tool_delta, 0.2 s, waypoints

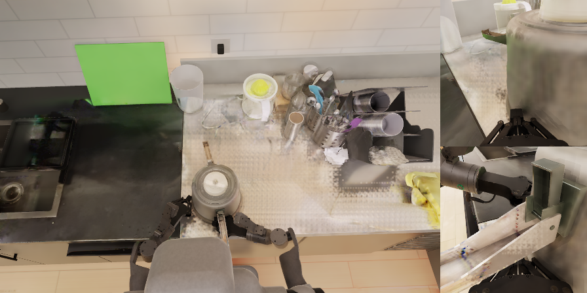R -40 1178 294, -93 23 28, 29 1 96, 0. L -136 1164 395, 50 20 84, 86 1 -52, 0. Camera 1222, -1 88 47, 100 1 0

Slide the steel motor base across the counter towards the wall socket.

R509539492492501498500 L511530514492502498500
